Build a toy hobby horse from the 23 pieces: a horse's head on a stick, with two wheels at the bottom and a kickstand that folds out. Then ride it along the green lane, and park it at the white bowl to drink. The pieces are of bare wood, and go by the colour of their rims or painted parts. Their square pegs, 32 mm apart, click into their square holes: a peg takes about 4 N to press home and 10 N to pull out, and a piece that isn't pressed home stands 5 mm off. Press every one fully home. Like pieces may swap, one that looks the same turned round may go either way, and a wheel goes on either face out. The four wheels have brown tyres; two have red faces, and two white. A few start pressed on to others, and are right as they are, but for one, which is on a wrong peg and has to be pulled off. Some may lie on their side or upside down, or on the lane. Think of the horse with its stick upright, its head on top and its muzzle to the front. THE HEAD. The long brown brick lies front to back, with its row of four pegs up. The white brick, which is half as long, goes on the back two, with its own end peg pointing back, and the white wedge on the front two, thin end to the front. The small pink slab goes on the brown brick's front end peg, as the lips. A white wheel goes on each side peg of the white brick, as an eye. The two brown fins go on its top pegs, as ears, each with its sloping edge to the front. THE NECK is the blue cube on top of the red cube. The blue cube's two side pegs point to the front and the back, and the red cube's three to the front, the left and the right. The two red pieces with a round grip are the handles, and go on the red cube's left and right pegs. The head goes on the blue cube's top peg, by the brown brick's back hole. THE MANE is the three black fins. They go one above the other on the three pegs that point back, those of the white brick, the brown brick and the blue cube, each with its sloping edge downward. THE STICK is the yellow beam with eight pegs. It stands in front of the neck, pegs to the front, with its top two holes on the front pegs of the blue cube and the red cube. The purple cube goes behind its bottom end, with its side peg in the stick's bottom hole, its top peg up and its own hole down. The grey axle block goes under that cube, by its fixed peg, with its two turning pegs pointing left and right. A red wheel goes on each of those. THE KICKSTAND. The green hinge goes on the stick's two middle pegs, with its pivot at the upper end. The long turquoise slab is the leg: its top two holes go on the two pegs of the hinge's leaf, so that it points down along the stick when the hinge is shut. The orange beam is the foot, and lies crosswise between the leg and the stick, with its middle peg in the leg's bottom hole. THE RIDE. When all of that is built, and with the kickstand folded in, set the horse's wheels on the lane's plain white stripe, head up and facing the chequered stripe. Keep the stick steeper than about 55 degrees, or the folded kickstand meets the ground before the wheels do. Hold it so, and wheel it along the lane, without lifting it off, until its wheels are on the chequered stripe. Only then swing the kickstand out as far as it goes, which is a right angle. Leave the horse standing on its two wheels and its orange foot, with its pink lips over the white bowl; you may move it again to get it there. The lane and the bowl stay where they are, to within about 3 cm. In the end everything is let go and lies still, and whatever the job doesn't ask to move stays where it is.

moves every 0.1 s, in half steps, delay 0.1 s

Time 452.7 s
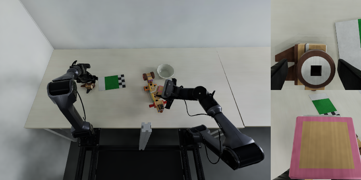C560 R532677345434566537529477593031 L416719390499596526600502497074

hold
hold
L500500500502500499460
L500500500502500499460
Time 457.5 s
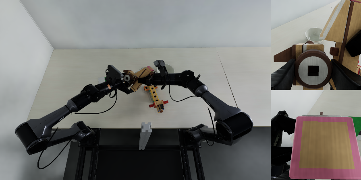C560 R505660355412541525547567557031 L491660360563547562570500429051

hold
L507502495502498503490
L510502490503496505490
L510504490503496505490
R501500502 L507506493
R501498504 L505508497
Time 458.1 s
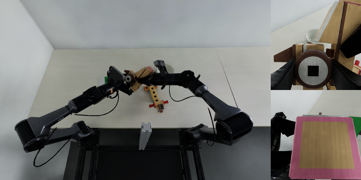C560 R505660355412541524547567557031 L493659358561546565571504430051

R502500506 L505510497497498500490
R502500506500502500490 L500508497
R503500505 L500506497
R503502505 L502506499
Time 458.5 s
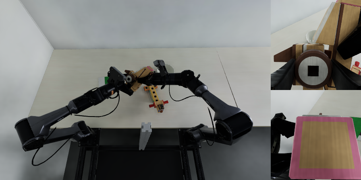C560 R505660355412541524547567558031 L494659358561545565572504430051

R503502505 L506506501
R505504507 L507502500
R506508505499504498490 L507498500
R506508505 L511494502499502498490
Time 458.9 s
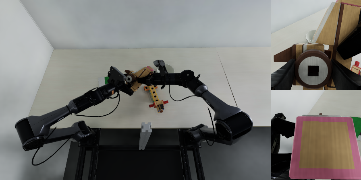C560 R505659355412540524547567557031 L494659358560546565572504430051

R505510507 L515492504
R503510505 L512492504
R505510504 L511492502
R504510502 L510492500498500494490
